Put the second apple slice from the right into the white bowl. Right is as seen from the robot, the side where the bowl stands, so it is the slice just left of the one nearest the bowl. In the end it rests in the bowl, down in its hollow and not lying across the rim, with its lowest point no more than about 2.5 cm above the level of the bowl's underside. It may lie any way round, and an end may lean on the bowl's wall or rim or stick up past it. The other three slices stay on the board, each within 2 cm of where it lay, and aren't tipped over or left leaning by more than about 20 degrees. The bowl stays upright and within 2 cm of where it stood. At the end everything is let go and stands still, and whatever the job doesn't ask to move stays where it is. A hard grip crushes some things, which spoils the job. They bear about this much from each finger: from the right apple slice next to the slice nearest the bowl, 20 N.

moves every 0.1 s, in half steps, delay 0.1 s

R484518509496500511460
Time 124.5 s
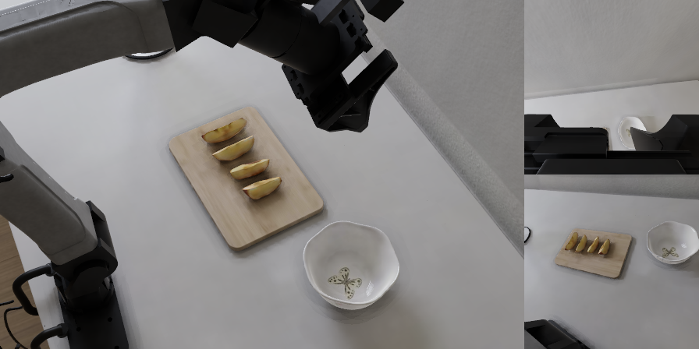C554 R526649385570566526534500406074

R469536519493500522460
R441570533486500542474
R419602541479500558500
R405624541474502571510
R396630533471506576500
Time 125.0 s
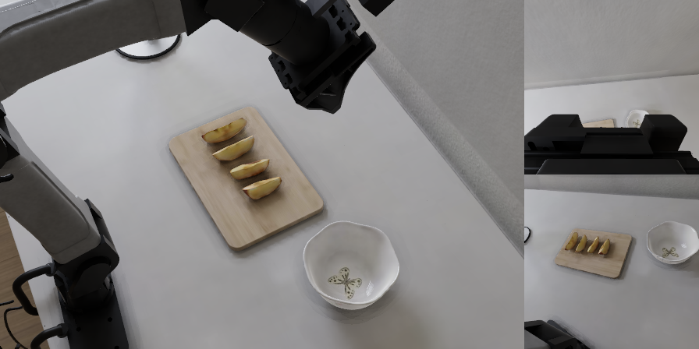C554 R520655393559577525538502407036

R393624530470508575500
R392616528471508573500
R396606530473508569500
R400600529474508565500
R413580523479506555500
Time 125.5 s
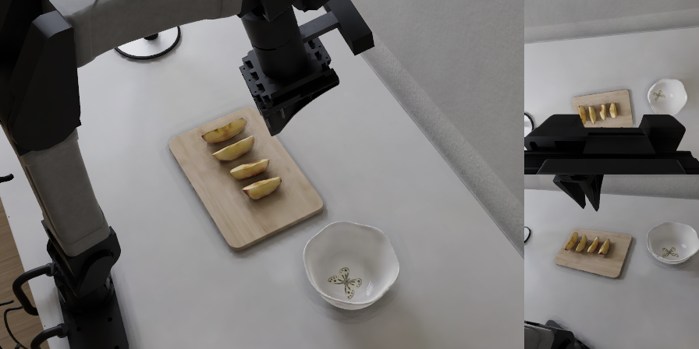C554 R503676402521597510537502407035

R427564516484506546500
R447538506489504530500
R463524498492504521500
R471516494492502515500
R475516493492502512500
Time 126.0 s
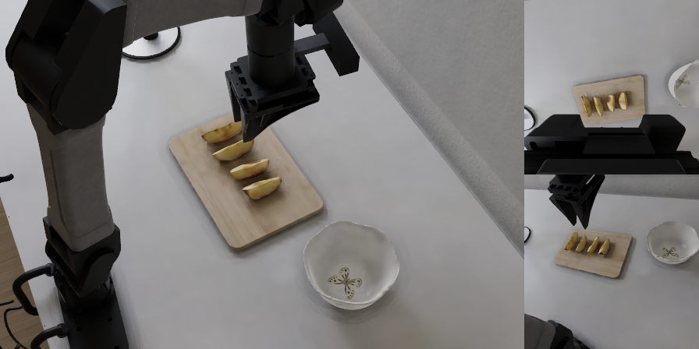C554 R496684406503600505535503406035

R478516493492500512500
R478516493492500512500
R481516493494500511500
R486512493495500507500
R492506494
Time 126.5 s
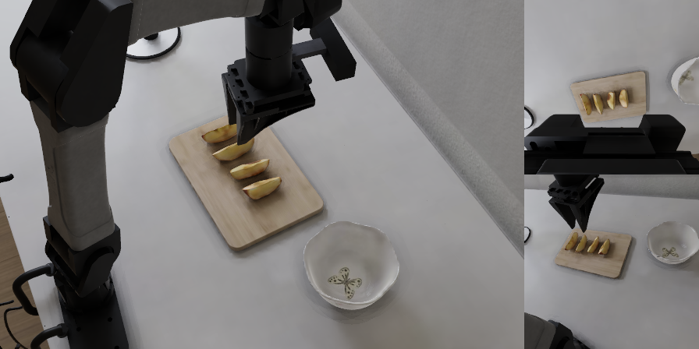C554 R494685405499600502534502406035

hold
hold
hold
R515526505
R528552510
R530586511
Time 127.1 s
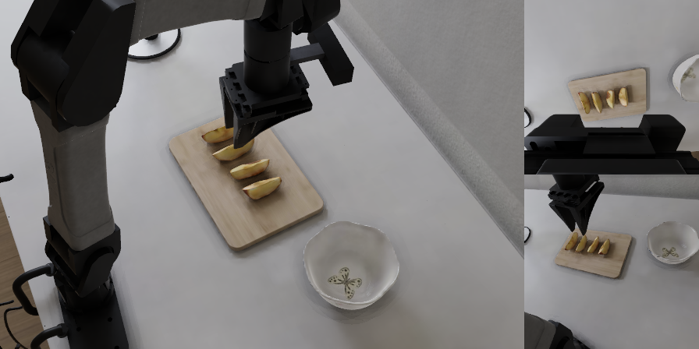C554 R493687405497600501534501406035

R530606511
R526594509506500495500
R529576512508500491500
R533552516509500489500
R532540515509498489500
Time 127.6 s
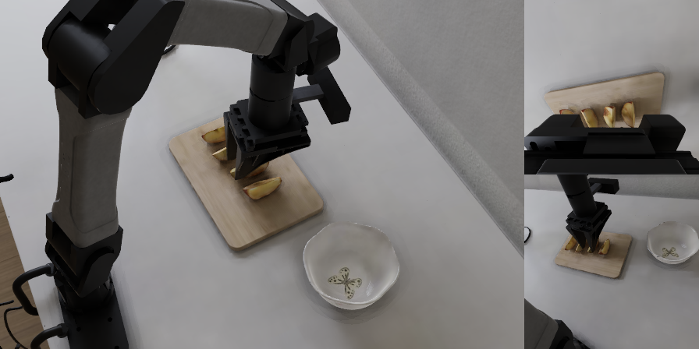C554 R493704404493600497533500406035

R528528510508498491500
R521520506506498492500
R517512504505500493500
R515506505
R515506505
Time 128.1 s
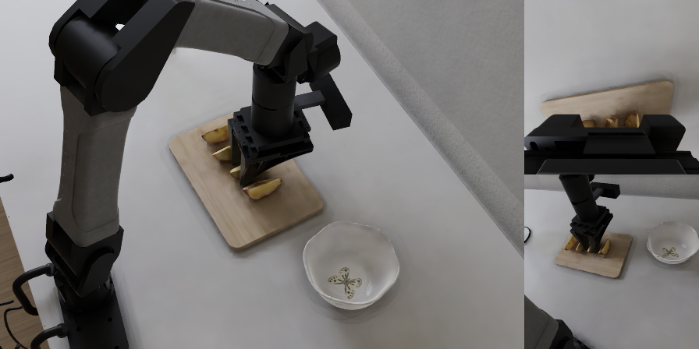C554 R494709406496600500534501406035

R515506505
R517506504505500496495
R517506504505500496495
R515506502503500495493
R514504501502500496493
R513504502502500496493
R513504502502498496493
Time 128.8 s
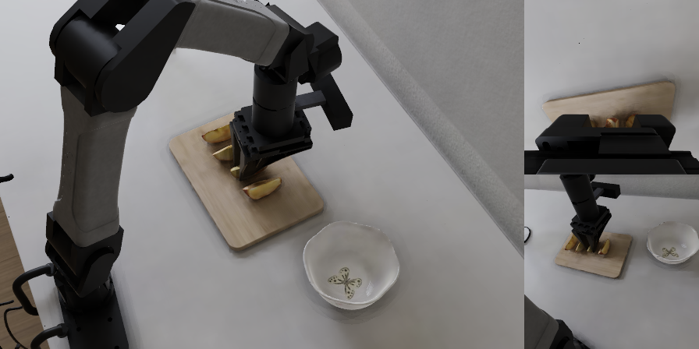C554 R494709406496600501533503406023

R511504501502498496495
R511504501500498494495
R511504501499500496507
R511504501
R511504501
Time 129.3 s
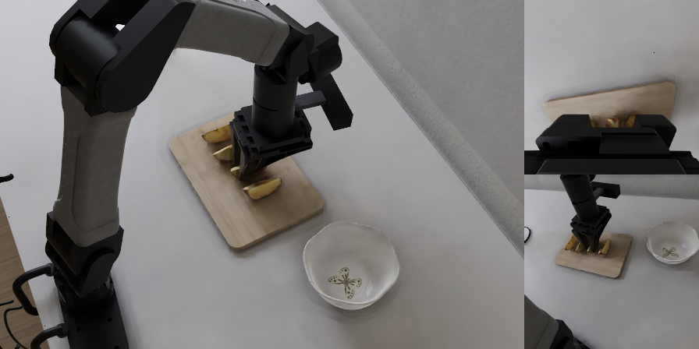C554 R494709406495600502534503406022

R511504501
R511504501
R511504501
R511504501
R511504501
R511504501
R511504501
R511504501
R511504501
R511504501
R511488501
R511472501
R514440498
R516406494
R527384471
R534374441
R544392408
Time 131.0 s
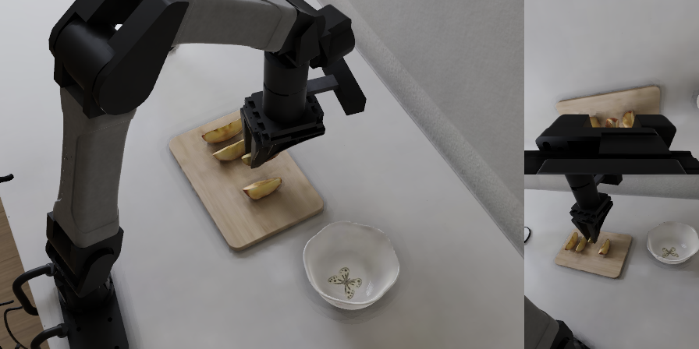C554 R500701406498600503533503406022

R548416388497496503500
R549444380494492505500
R550458381497490505500
R556466387498488504500
R560476392497486505500
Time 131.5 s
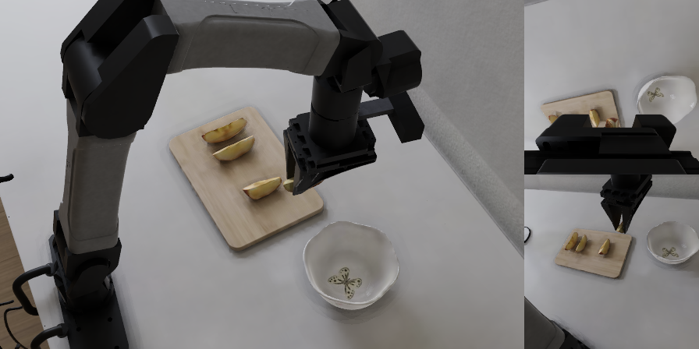C554 R515690385500600504528503404022

R555484402497486505500
R550484408498486507500
R533482431498488507500
R522480449498488507500
R502480475498490507500
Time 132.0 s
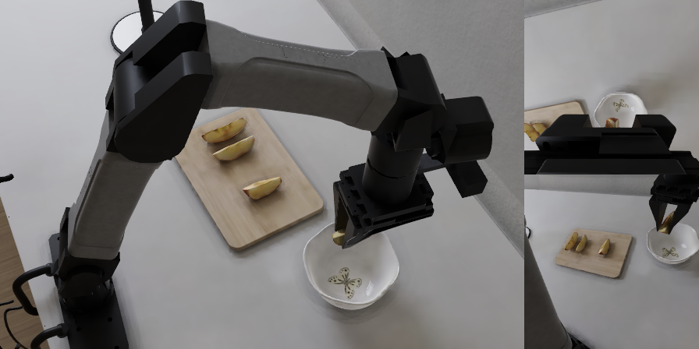C554 R529691366500600503530503405022

R489480491498492507500
R483480499500494506500
R484480500500496506500
R486480502
R484480503
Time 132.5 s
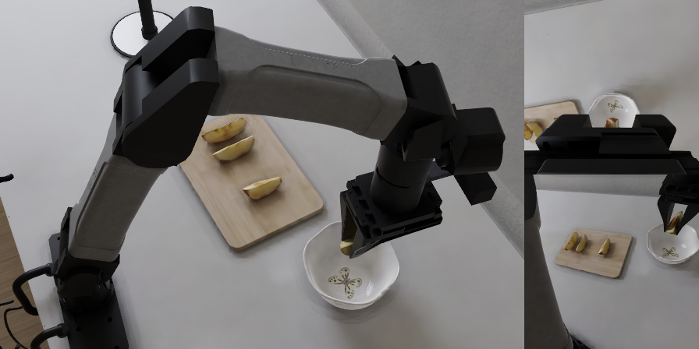C554 R530690364499600503533503406022

R489482502
R493486504
R497490503
R500494503
R500496503
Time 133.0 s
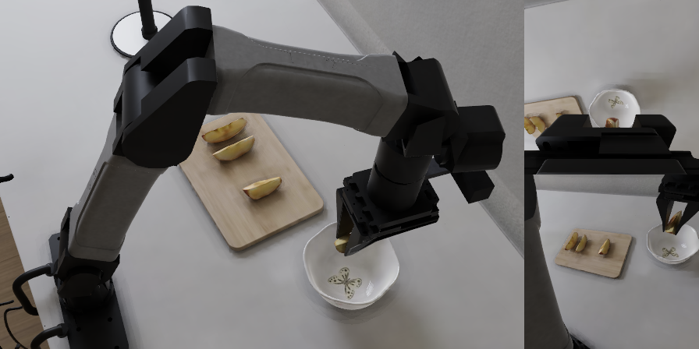C554 R528689364496600503533504406022

R503496503
R503496503
R503496503
R501496502
R503496500
R503496500
hold
R503496500
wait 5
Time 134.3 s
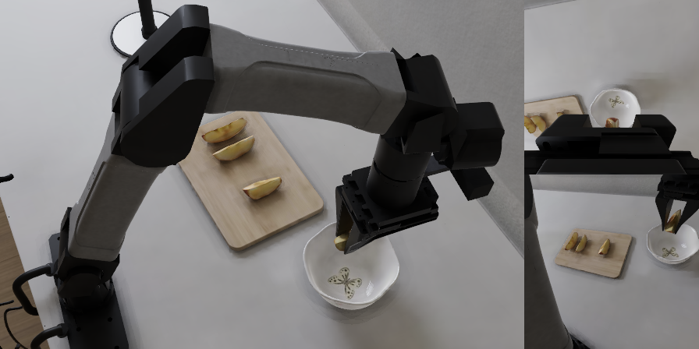C554 R528688364497600503533504406022

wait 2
R503520497
R506536495
R505558493
R499576490
R495586491498500507500
R496590493500500506500
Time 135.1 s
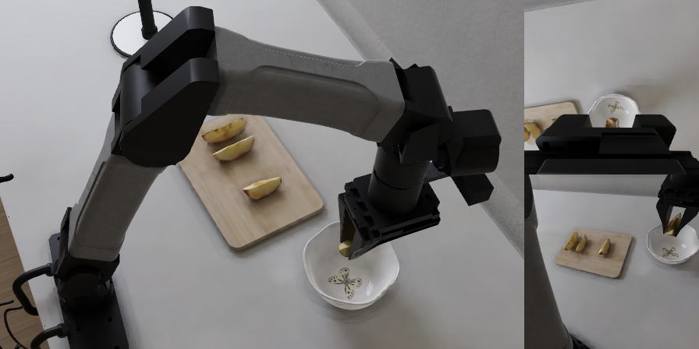C554 R530693364500600503534503406022

R496592493498500507500
R493592492499500508500
R492578494499500508500
R492566494499500508500
R491550492498502510500
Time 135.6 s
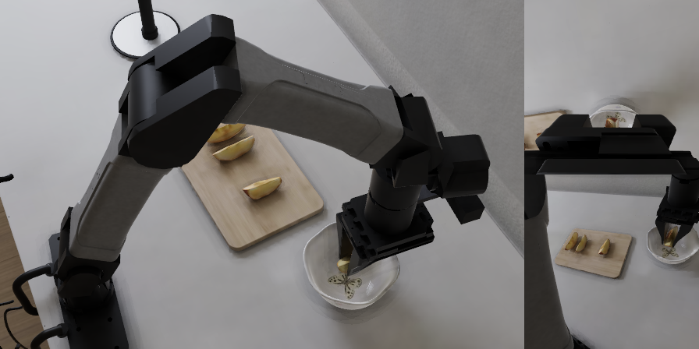C554 R530703364501600503535503406022

R488542492498502510500
R482538492498502513500
R479536492498502513500
R476536491499502514500
R476536491499502514500
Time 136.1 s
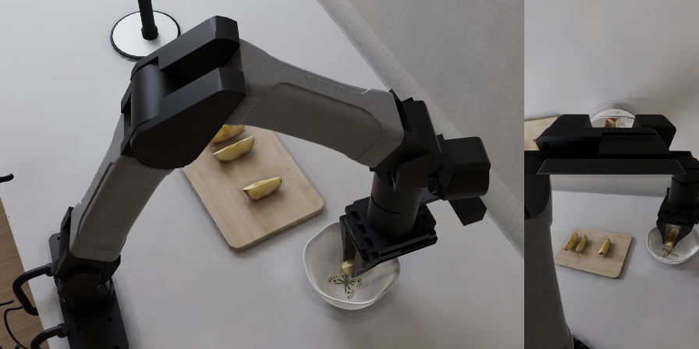C554 R532705364503600504535502406022

R478532493499502514500
R485520495499502508500
R495506497
hold
R502496499
